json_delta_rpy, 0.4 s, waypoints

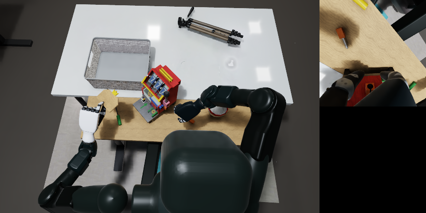R 379 -33 163, 4 23 -97, -70 70 14, 25, tips -30 58 214, -22 100 207, -28 67 143, -46 80 131, -69 90 130. L 407 334 255, 90 -43 -4, 15 23 96, 4, tips 10 82 216, 3 108 212, 16 73 152, 34 84 140, 58 94 142. Camera 22 49 1137, 39 3 -92, 3 -100 -1

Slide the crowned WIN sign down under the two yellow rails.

{"right": {"position": {"x": -4.2, "y": 32.9, "z": 42.3}, "rotation": {"roll": 7.1, "pitch": 0.4, "yaw": -4.1}, "grip": 0.34, "thumb": {"thumb_x": -0.2, "thumb_y": 1.0, "thumb_z": -0.2}, "index": {"index_x": -0.1, "index_y": -0.6, "index_z": -0.2}}, "left": {"position": {"x": 14.9, "y": -20.2, "z": 12.7}, "rotation": {"roll": -0.9, "pitch": -7.3, "yaw": 4.2}, "grip": 0.00, "thumb": {"thumb_x": -0.2, "thumb_y": -0.9, "thumb_z": 0.3}, "index": {"index_x": -0.1, "index_y": 0.5, "index_z": 0.2}, "little": {"little_x": 0.0, "little_y": 0.0, "little_z": -0.1}}}
